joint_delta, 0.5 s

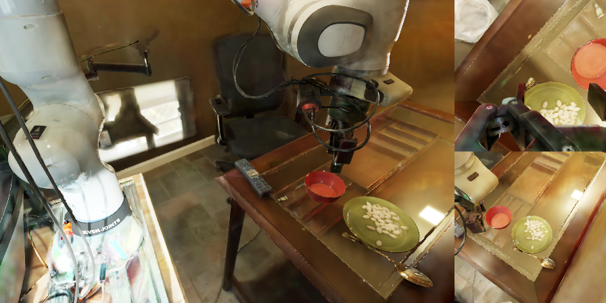R joints -16 2 -5 -124 -2 127 22, 503 -198 223, -2 -2 -100, 65 76 -3, 65. Camera 100 -485 577, 34 73 -59, 89 -45 -3

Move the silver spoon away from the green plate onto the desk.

R470607476599526510522501
